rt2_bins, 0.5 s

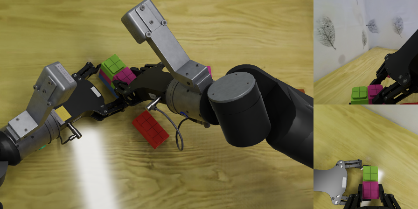R 450 74 73, 49 37 -79, 61 -79 1, 31. L 458 96 39, 59 -78 -21, -80 -60 -1, 63. Camera 152 199 713, 35 -24 -90, -8 -97 23

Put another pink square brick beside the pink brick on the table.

0 127 121 137 129 128 120 255 128 129 126 129 129 129 173
